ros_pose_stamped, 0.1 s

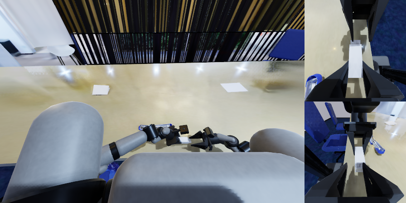R 310 -171 82, 1 95 -33, 100 -1 1, 40. L 325 -103 66, -1 -69 -72, -100 0 1, 31. Base. Camera 65 60 672, 69 0 -72, 0 -100 0
right_pose: {position: {x: 0.3099, y: -0.1705, z: 0.0821}, orientation: {x: -0.576, y: -0.575, z: -0.414, w: 0.407}}
right_gripper: {position: 0.0398}
left_pose: {position: {x: 0.3253, y: -0.1025, z: 0.0660}, orientation: {x: 0.655, y: -0.656, z: 0.262, w: 0.266}}
left_gripper: {position: 0.0310}
base: {forward: 0.0000, left: 0.0000, turn_left: 0.000}

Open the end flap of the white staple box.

right_pose: {position: {x: 0.3055, y: -0.1817, z: 0.0685}, orientation: {x: -0.586, y: -0.576, z: -0.400, w: 0.405}}
right_gripper: {position: 0.0397}
left_pose: {position: {x: 0.3271, y: -0.1064, z: 0.0710}, orientation: {x: 0.653, y: -0.657, z: 0.265, w: 0.267}}
left_gripper: {position: 0.0215}
